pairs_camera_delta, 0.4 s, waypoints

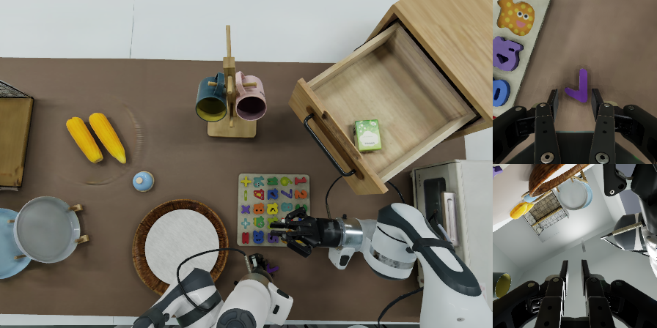R 75 169 689, -99 -10 -12, -1 79 -62, 19. L 62 319 802, 23 7 97, 35 93 -16, 42. Camera 859, 0 -15 -99

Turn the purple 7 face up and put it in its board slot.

R: position x=+0 y=+4 z=+1 rotation rx=-0.2 ry=-0.1 rz=+0.2 grip=-1 | L: position x=+4 y=+0 z=+0 rotation rx=+1.2 ry=+0.7 rz=-0.3 grip=+1
